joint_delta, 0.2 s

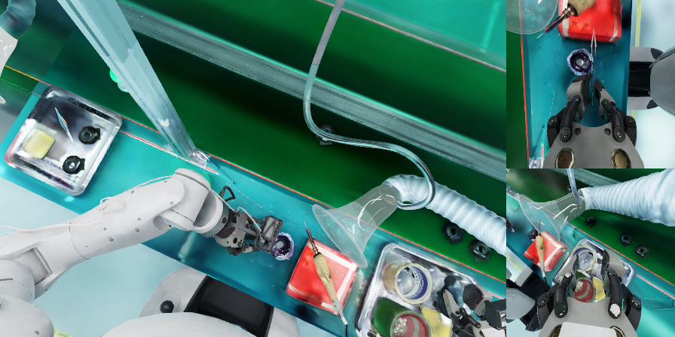R joints -116 -60 134 -117 -22 -49 63, 315 -381 181, 64 50 -58, 56 -82 -10, 41. L joints 77 -57 -51 -114 50 -45 -59, 238 21 74, -8 -65 -75, -99 -1 11, 4. Camera 231 25 907, 20 9 -98, 40 -92 0

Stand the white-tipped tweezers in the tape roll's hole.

R437537485456574492512499 L439456547570464463589496
